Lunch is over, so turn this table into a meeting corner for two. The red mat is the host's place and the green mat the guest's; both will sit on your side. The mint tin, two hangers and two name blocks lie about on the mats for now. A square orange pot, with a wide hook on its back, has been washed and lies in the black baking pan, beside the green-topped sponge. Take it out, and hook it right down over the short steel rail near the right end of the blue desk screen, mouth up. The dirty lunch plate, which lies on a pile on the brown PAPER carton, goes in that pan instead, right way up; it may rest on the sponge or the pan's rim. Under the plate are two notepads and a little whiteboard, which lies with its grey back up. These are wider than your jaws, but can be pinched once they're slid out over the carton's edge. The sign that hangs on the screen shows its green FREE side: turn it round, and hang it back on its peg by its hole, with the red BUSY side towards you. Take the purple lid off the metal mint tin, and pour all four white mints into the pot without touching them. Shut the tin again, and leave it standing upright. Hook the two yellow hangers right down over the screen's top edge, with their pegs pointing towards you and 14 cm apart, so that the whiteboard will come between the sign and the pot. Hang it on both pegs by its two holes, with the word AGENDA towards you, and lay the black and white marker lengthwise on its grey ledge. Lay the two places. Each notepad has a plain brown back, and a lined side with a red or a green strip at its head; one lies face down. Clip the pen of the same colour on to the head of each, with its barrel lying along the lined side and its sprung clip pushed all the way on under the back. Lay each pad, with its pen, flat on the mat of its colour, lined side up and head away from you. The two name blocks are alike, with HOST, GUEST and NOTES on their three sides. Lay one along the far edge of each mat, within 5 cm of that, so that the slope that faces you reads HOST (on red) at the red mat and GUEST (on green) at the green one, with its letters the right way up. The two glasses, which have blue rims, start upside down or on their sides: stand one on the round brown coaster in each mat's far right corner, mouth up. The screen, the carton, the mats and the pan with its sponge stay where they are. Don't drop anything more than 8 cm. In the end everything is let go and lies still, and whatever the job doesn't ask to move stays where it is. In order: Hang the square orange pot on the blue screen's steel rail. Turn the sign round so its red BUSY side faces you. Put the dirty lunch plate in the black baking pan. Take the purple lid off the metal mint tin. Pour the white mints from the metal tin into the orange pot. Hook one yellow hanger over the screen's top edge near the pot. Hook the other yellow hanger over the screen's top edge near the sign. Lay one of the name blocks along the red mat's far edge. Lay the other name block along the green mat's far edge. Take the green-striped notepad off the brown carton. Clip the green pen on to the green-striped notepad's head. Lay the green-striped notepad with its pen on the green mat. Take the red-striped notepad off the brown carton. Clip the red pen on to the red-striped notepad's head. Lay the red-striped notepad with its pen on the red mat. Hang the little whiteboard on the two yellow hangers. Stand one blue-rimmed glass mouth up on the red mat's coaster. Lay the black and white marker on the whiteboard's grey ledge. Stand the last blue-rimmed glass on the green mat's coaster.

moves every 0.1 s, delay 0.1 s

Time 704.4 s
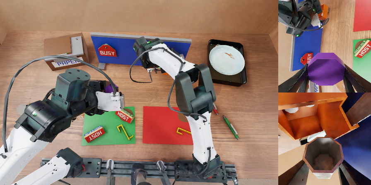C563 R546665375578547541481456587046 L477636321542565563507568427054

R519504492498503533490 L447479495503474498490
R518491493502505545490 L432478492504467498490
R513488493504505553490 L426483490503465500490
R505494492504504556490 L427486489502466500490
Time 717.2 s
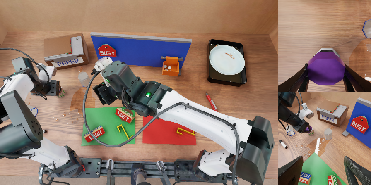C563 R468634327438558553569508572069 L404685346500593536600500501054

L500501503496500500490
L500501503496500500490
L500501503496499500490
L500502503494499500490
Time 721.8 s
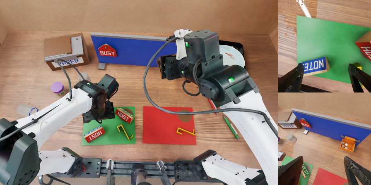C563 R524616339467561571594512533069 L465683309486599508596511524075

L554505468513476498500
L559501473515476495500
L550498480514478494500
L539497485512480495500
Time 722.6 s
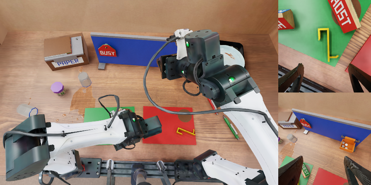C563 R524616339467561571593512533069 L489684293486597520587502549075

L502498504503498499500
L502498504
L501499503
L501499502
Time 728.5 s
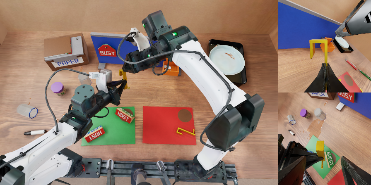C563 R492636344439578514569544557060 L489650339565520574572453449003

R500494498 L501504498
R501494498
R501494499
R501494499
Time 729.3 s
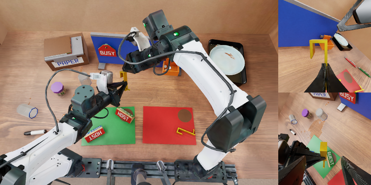C563 R492634344439578514569544558060 L489651338566521572571453448003

hold
R493508501501501500500
R487516501
R485523500
R488533496496502497500
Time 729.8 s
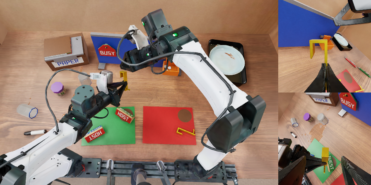C563 R489634345436575517566543561060 L489651338566521572571453448003

R490534499496503496500
R491535500495504495500
R494531500495503495500
R497531500495503495500
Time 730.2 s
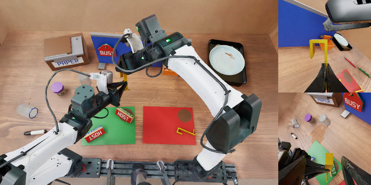C563 R485636345434573518566544562060 L489651338566521572571453448003

R499531501495503494500
R500530500494503494500
R500528500495502494500
R501528500495502494500
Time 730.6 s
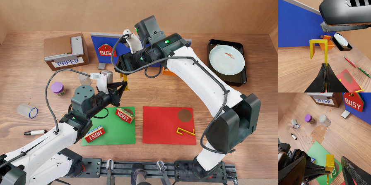C563 R485637345434573518566544561060 L489651338566521572571453448003

R500528500495502494500
R500525501495502495500
R500518501497502497500
R501508501
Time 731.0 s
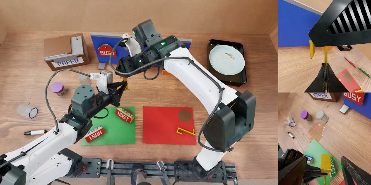C563 R485644345438577516569543558060 L489651338566521572571453448003

hold
hold
R500498499
R499498499
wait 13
R501498500500500500460
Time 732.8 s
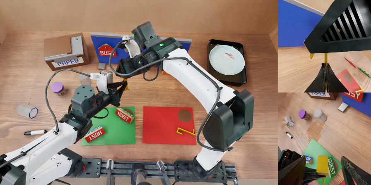C563 R485644345438577516569543558060 L489651338566521572571453448003

R501498500500500500460
R501498500500500500462
R500498500500500500480
R501498501500500500485
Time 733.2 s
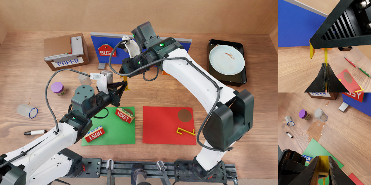C563 R485644345438577516569544558016 L489651338566521572571453448003

R501498501500500500485
R501498501500500500485
R501498501
R501498501
R501498501
R500498501
R500498501
R499498501
R499498501
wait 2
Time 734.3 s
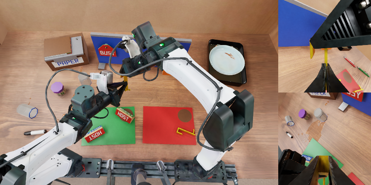C563 R485644345439577516569543557016 L490651338567520572571452448003

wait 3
L499500500500499500524
L499500500500499500524
L499500500500500500516
hold
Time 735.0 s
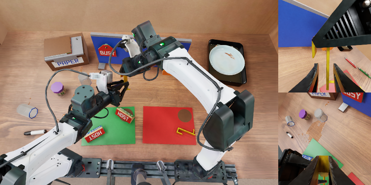C563 R485644345439577516569543558016 L489651338565520573572453449026

hold
L502500498
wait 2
R500502500 L497497494
R500502500 L494493489
R500502500 L487491481
R500502500 L483490475
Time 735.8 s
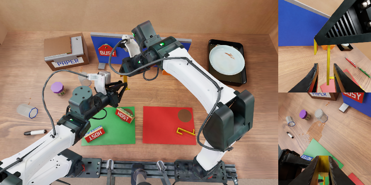C563 R485643345438577516569544558016 L486650336565521573572452450026

R500502500 L480491471502502499500
R500502500 L480490469503502499500
R513494511506508499490 L489493479502503499500
R526486523512516498490 L499495489502504500500
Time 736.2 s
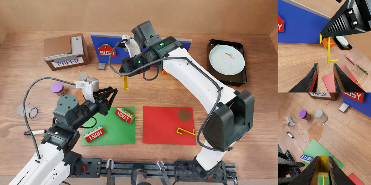C563 R484643346437576517569543558016 L477646327563518575573453450026

R542484534518527494490 L504500496500504500500
R554481542523536491490 L503501497499503500500
R560482546525541489490 L503501498
R564486548525545488490 L502501498
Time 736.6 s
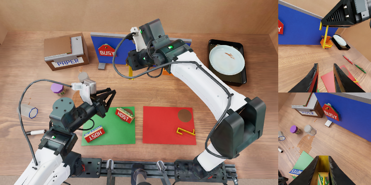C563 R494636357448570549583528548016 L478646326565518574572453449026

R567495550524547486490 L502500499
R568500551523548485490
R564491550523544487490
R558481551523539489490
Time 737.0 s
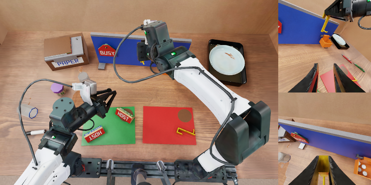C563 R508631373480554582598511517016 L478646326566518573571453448026

R540504540512528490490 L500502501
R522524529502517492490 L501503502499500501500
R512519517499510495490 L500503502
R509504510501507497490 L500501502
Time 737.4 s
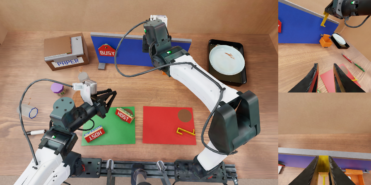C563 R515638383499550587600502500016 L478647326566520573571453448026

R509491506503506499490
R509489505504506499490
R509491505503506499490
R509492504503506499490
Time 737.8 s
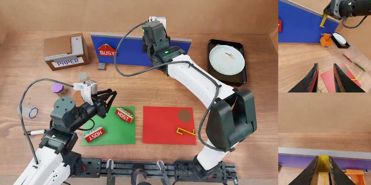C563 R516637384501549587600501498016 L478647326566520573571453448026

R507494504502504500490
R506498502501503500490 L500498501
R503499501 L500498501
L500498501
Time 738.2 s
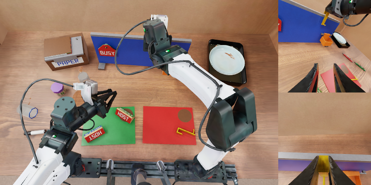C563 R518636384505547588600500495016 L479648326566520573572453448026

L500498501
L500497500
L500497500
L500497500
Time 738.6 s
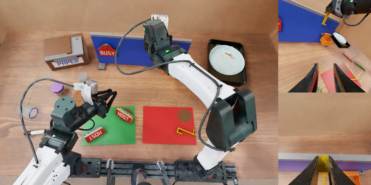C563 R518636385505547588600501494016 L479648326566520573572453449026

L500497500
L500498500
L500497500
L500498500
L499498501
L499498501
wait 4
R500501503
R500502505
R500504507501500500490
R501505508
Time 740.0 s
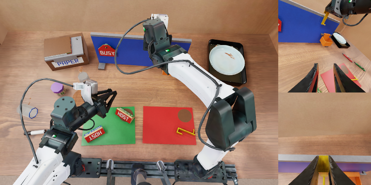C563 R517635386505546589600502494016 L479647326566520573571453448026

R503506508500500500490
R504507508500500500490
R503505509
R502506508501500500490
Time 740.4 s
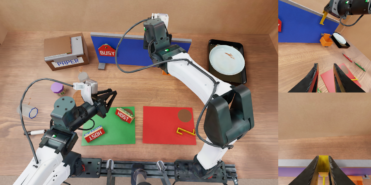C563 R518636388505545589600503493016 L479647326566520573572453448026

R501505506
R501505503
R502505501
R502505501
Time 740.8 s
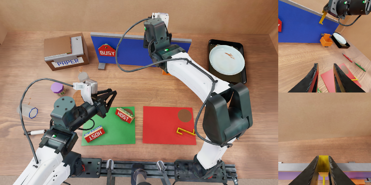C563 R518636389505543590600504493016 L478647326566520573572453448026

R502505501
R502505501
R502505501
R502505501
R502505501
R502504501
R503504500
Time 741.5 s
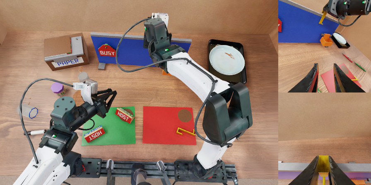C563 R518637390504544590600503494016 L478647326566520573572453448026

R503503500
R503503500
R503503500
R502503500
R502505500
R502507501498501499490
R502510501
R501511501
R501510501498500499490
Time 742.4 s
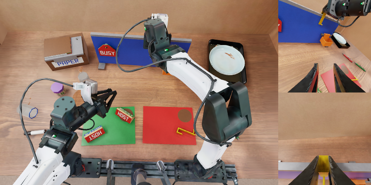C563 R518638390504545589600503494016 L478647326566520573572453448026

R501510501
R501511501497500499490
R500512501497501498490
R500509500
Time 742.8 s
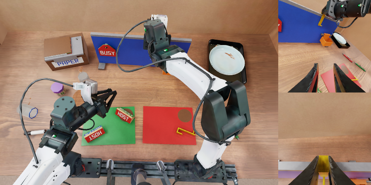C563 R518641391505546588600502494016 L478647326566520573572453448026

R500505499
R500503499
R501503499
R500503499
R500503499
R500503499
R501503499
R500504498
R499505496
R499505496
R499505496
R499505496
R499505496
R499505496
R499505497
R499505497
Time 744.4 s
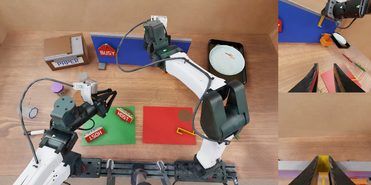C563 R518641391505546588600502493016 L478647326566520573572453448026

R499505497
R500505498
R500505498
R500505498
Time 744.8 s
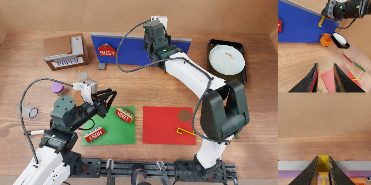C563 R519641391507546588600501492016 L478647326566520573572453448026

R499504498
R499504498499499500526
R499504498499499500526
R499504498499499500519
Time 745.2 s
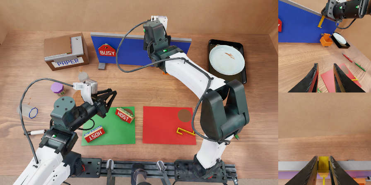C563 R518641391507546589600501492040 L478647326566520573572453448026

R501504499
R501504499
R500504498
R500504498
R500504499
R501504499
R501504499
R503501494498500500500
R505498490498502500500
R504491483
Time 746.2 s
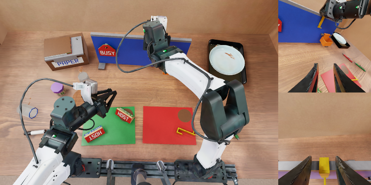C563 R519641390507546589600501491040 L478647326566520573572453448026

R503485478
R502478464498503505500
R503466454500505509500
R515463451499514522500
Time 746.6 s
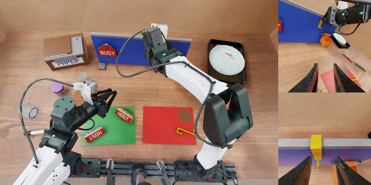C563 R521648378513558580599494488040 L478647326566520573572453448026

R528472453498524532500
R534491455494531538500
R530505454491533540500
R527508454491534542500
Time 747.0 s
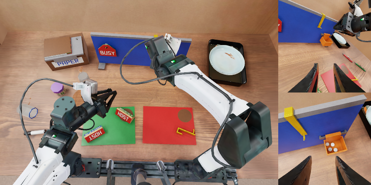C563 R531651359519572567592512462040 L478647326566520573572453448026

R524507454492534543500
R521508454491534543500
R520511453490534543500
R517513453489533542500
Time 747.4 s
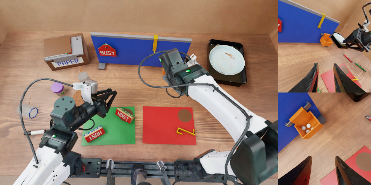C563 R543660341515587548563529428040 L478647326566520573572453448026

R516515452488532542500
R514515453488531541500
R513516453487530541500
R511516454487528540500
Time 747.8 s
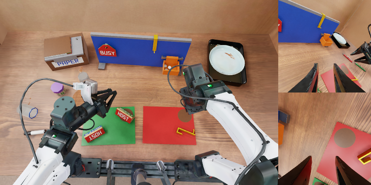C563 R554671322498596528519528406040 L478647326566520573572453448026

R509515455488525540500
R507516457489524539500
R507516461490524539500
R503509474497516532500
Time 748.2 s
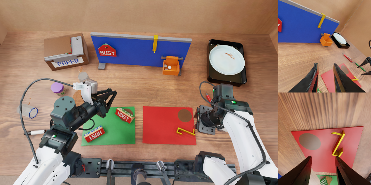C563 R563683301471595512472503404040 L478647326566520573572453448026

R501502488504508525500
R498494503510500515500
R497491510512497507500
R498489514512496503500
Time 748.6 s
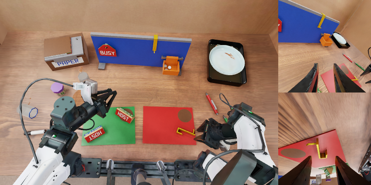C563 R563686294454588511463492408040 L478647326566520573572453448026

R499490513511497502500
R500490513510498501500
R500490513509499501500
R501491512508499500500
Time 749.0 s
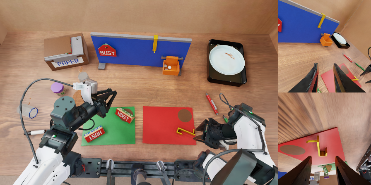C563 R562685295452587514464495407040 L478647326566520573572453448026

R502492510506500500500
R503494509505500499500
R504495507504500499500
R504496505
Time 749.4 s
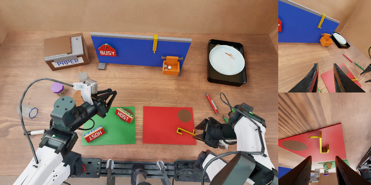C563 R562684297451586517465499406040 L478647326566520573572453448026

R503498503
R502499502
hold
hold
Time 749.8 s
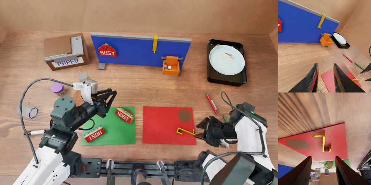C563 R562683297452586518465500406040 L478647326566520573572453448026

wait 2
R497503503501501499500
R495506506502501497500
R492509504501502499500
R489512497497503501500
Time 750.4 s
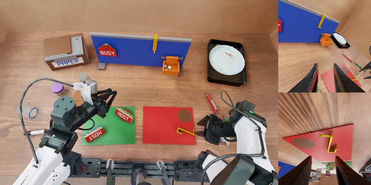C563 R563683302456587524465508407040 L478647326566520573572453448026

R488515491494504503500
R489515489493504503500
R490515488493504504500
R490516488493503504500
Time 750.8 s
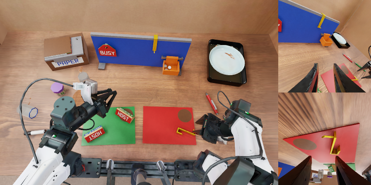C563 R562685302456587524462507408040 L478647326566520573572453448026

R490515488493502504500
R490513488494502504500
R491511488494501503500
R491509488495501503500
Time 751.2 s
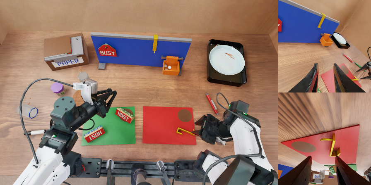C563 R562687302456586524460505408040 L478647326566520573572453448026

R492508489495500503500
R492509489495500502500
R494506492496500502500
R496504495
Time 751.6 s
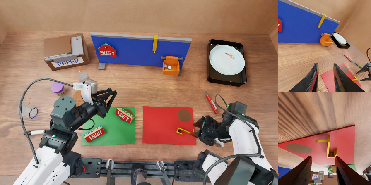C563 R560689299454586521461501408040 L478647326566520573572453448026

R498502498
R499501498
hold
R497507500499500501500
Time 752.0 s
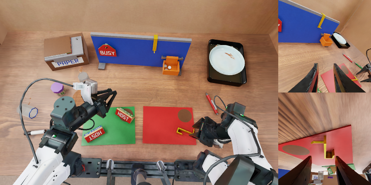C563 R560689299454586520460500408040 L478647326566520573572453448026

R494512500498500501500
R494511498497500501500
R495509499
R496508501
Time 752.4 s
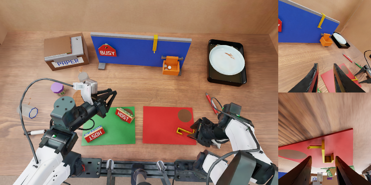C563 R558693299453586519461499408040 L478647326566520573572453448026

R495508501
R496505500
R497505501500501500500
R497505503
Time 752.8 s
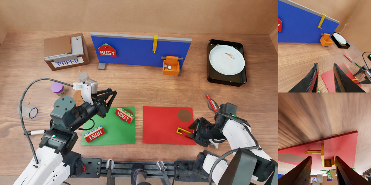C563 R557695300453586519461499408040 L478647326566520573572453448026

R496506503501501499500
R497505502
R499503500
hold
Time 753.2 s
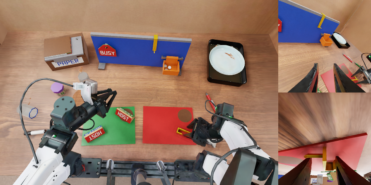C563 R556697300454586520460500408040 L478647326566520573572453448026

hold
hold
R501500501501500500461
R501500501501500500461
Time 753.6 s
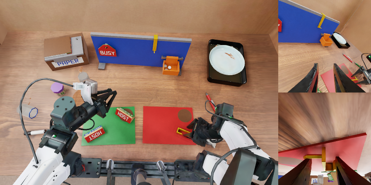C563 R556697301454586520460500408017 L478647326566520573572453448026

R501500500501500500485
hold
hold
hold
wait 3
